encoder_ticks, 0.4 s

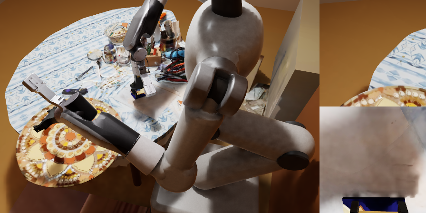R joints 91 31 -127 -106 15 31 47, 313 -116 37, -1 0 -100, 78 62 0, 45. L joints -16 18 7 -103 -27 61 8, 563 227 184, 79 -11 -60, -14 -99 -1, 69. Camera 15 655 924, 17 -62 -77, -97 -26 0
3089,2400,606,843,2217,2405,2583,45,1868,2258,2130,878,1737,2747,2139,69

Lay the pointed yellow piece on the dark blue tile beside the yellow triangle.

3068,2388,602,861,2214,2403,2571,34,1868,2258,2130,878,1737,2747,2139,69
